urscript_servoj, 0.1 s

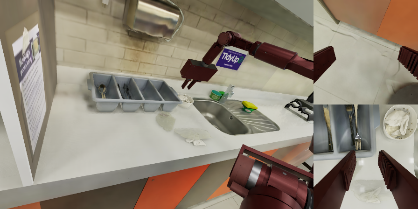R joints 97 44 -86 -72 128 71 19, 519 -762 198, 28 -16 -94, -47 -88 1, 31. L joints 74 89 -77 -82 10 45 -16, 483 391 -437, 53 -1 -85, -3 -100 0, 92. Base. Head -49 40. Camera 205 -33 492, 45 -73 -51, -70 -65 30
servoj([1.6941, 0.7719, -1.5009, -1.2651, 2.2390, 1.2470, 0.3355]) # right
rq_move(169) # right
servoj([1.2892, 1.5612, -1.3430, -1.4380, 0.1709, 0.7822, -0.2817]) # left
rq_move(0) # left
set_base([0.000, 0.000, 0.0000])
set_head([-0.8521, 0.6979])

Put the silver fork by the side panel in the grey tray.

halt
